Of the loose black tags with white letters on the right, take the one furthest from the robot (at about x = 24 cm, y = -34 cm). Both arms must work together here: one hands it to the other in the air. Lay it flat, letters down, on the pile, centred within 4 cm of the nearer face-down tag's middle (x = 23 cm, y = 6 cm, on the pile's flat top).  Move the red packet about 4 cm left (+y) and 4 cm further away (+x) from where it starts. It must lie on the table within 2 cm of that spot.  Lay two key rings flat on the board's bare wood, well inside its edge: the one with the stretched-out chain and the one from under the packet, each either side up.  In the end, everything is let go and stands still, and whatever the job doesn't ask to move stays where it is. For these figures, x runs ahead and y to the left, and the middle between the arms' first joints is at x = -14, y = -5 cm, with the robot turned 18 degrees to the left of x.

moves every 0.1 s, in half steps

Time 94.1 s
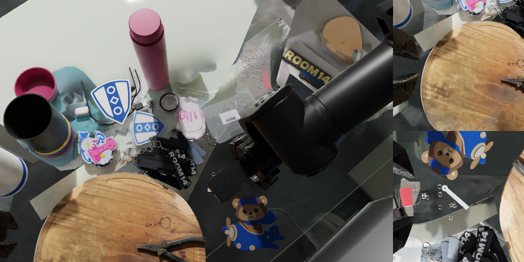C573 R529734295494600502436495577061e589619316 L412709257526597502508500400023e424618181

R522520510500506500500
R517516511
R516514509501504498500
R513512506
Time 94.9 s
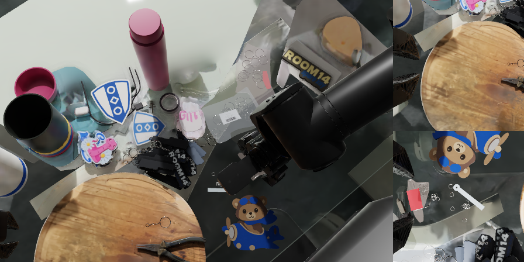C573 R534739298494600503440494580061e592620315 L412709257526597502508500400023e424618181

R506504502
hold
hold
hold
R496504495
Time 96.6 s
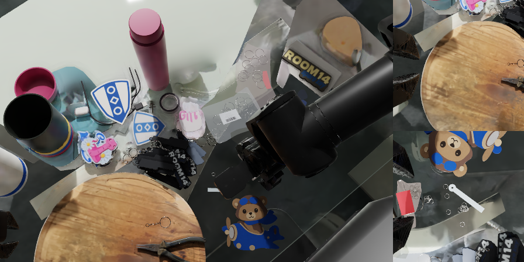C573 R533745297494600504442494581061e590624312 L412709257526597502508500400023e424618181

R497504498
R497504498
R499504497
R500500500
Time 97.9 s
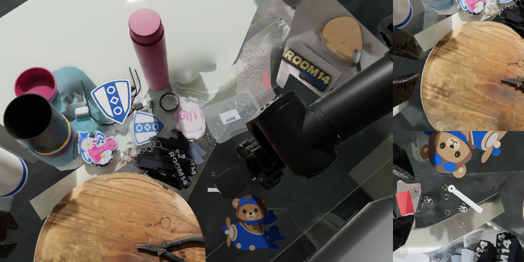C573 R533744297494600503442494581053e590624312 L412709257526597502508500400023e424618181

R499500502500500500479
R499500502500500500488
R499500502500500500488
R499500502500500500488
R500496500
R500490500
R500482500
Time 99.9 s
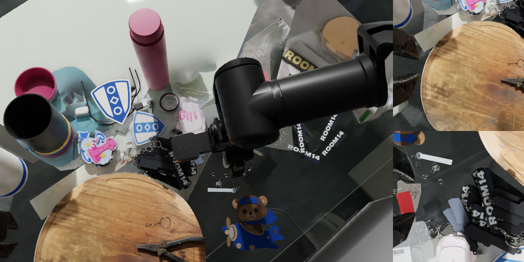C573 R518740303499600501482498598048e580632306 L412709257526597502508500400023e424618181

R476514500497520498490
R491512492498508499490e482498502
R500514493e489490509
R500510507
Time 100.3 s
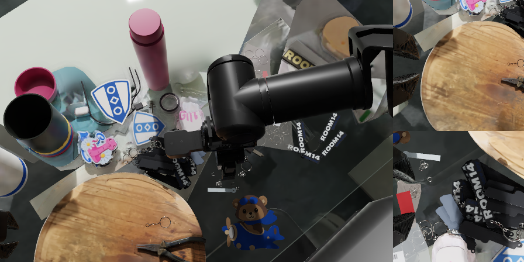C573 R516743302500600500489500599048e576634305 L412709257526597502508500400023e424618181

R498508506
R498504499500498500514
R498502499500498500511
R497500501500500500508
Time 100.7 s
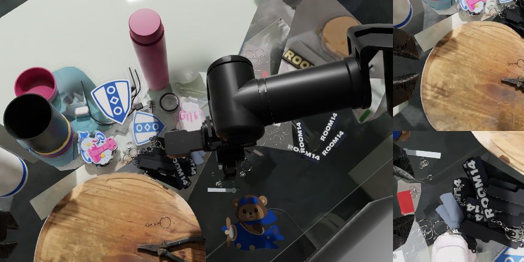C573 R516744303500600500488500599057e575633305 L412709257526597502508500400023e424618181

hold
hold
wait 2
R500492500
R500484500
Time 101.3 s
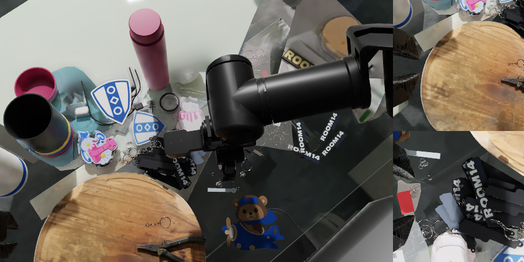C573 R516743303500600500488500599058e575633305 L412709257526597502508500400023e424618181

R500470500
R501460503
R498472503e505482518
R499490502e501486513
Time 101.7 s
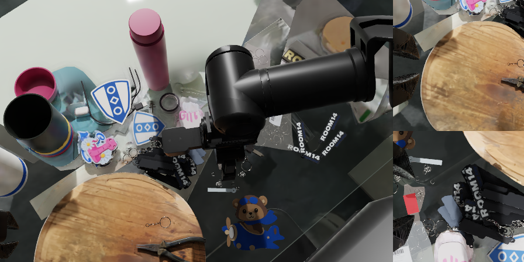C573 R515737302500600500489500599058e576631307 L412709257526597502508500400023e424618181

R503500507
R504502505
R503502502
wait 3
R516502499500482500475
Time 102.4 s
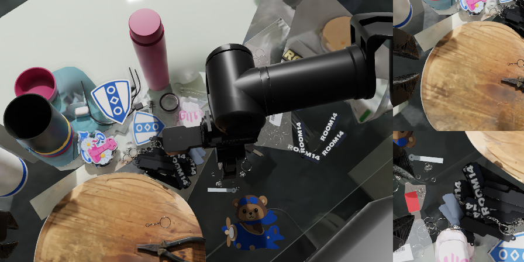C573 R516737302500600500486500599055e577630308 L412709257526597502508500400023e424618181

R529504493500466500475
R539502495500460500481
R538502497500460500493
R525500502501476498500
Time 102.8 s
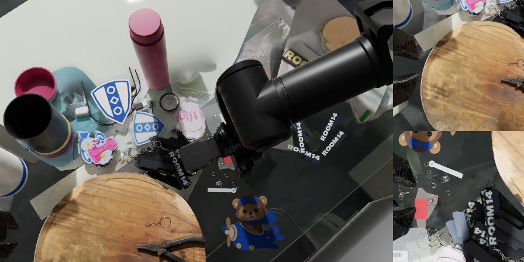C573 R523738301500600500462500592034e580624314 L412709257526597502508500400023e424618181

R520498499501480498500
R517500497502476501500
R525502495500476500500
R516500499500486500500
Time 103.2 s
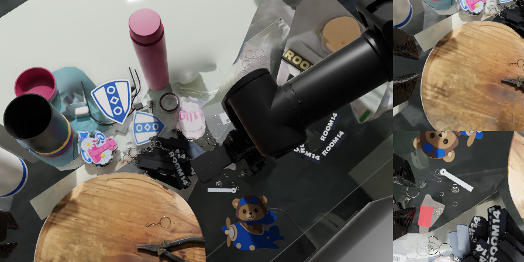C573 R526739300500600500449500586034e581620316 L412709257526597502508500400023e424618181

R512498501500490500500
R509500497500486500500
R514500497500484500500
R514500497500484500500
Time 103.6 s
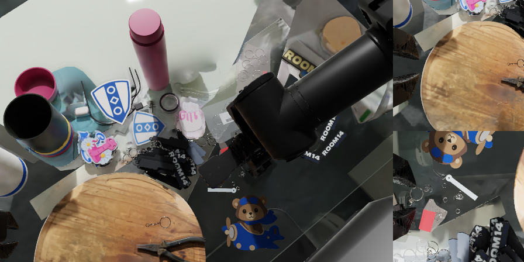C573 R529739300500600500440500580034e582618317 L412709257526597502508500400023e424618181

R516500499500484500500
R509500497498490499500
R504498501
hold
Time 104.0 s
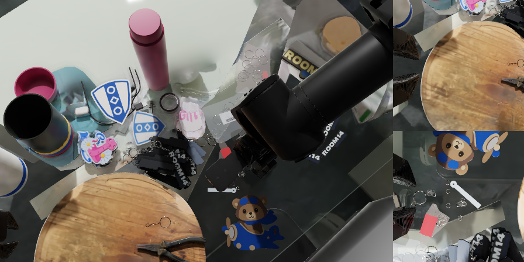C573 R530739299500600499436501577034e582617318 L412709257526597502508500400023e424618181

hold
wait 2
R497506498
R496510495
R494514491502500501500
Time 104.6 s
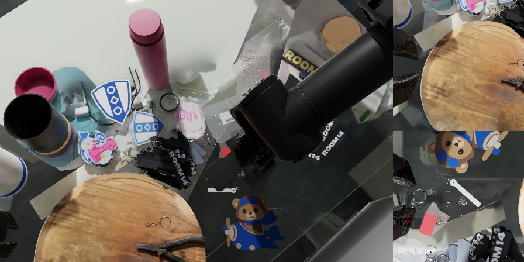C573 R530740300500600500436500577034e582617318 L412709257526597502508500400023e424618181

R494516491
R498514492
R499514494
R498512496
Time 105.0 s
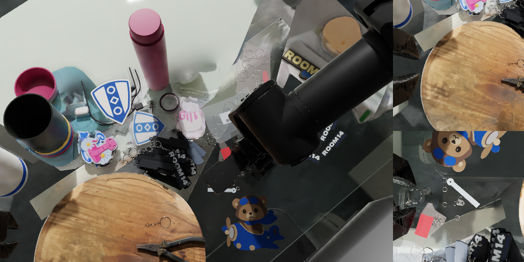C573 R529742299500600500436499577034e581619317 L412709257526597502508500400023e424618181

R499510494
R501506496
R501506496
R501506496
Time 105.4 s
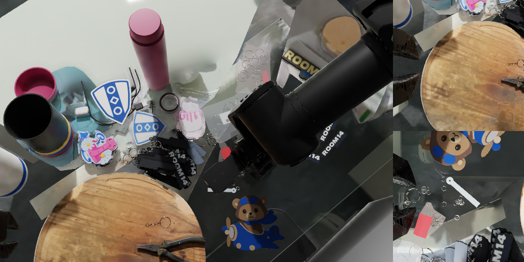C573 R529744299499600501436499577034e580619317 L412709257526597502508500400023e424618181

R501506496
R501506496
R500500500
hold
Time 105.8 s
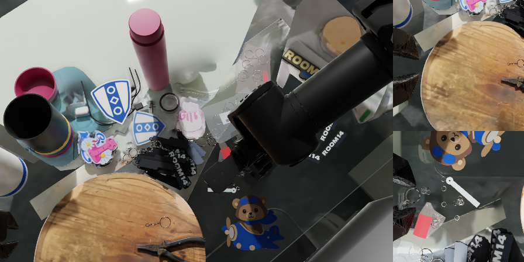C573 R529744299500600500436499577034e580619317 L412709257526597502508500400023e424618181

R500498500
hold
R500500500500500500478
R501500498500500500478
